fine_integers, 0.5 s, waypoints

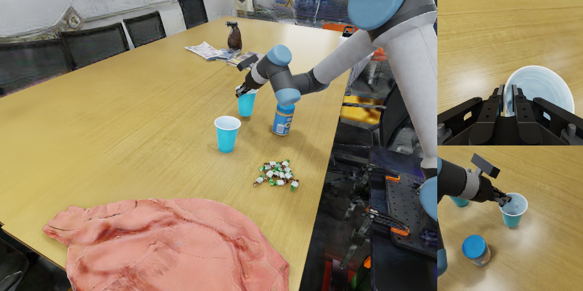R 773 -205 137, 61 -23 -76, -16 -97 17, 11. Camera 258 705 628, 45 -67 -59, -81 -58 4
77289,-20546,13702,27543,-1415,9756,1058

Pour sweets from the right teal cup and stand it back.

77762,-20913,13255,27446,-1567,9945,3
